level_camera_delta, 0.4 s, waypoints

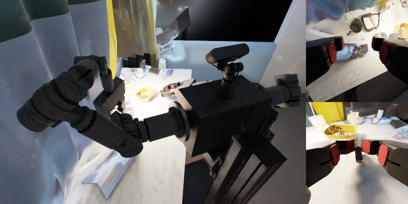R 77 926 1194, -74 50 45, 53 1 85, 3. L -224 761 721, -8 95 29, 53 -21 82, 106. Camera 981, 0 66 75, 100 0 0

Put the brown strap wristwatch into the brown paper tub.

R500494500501499500497
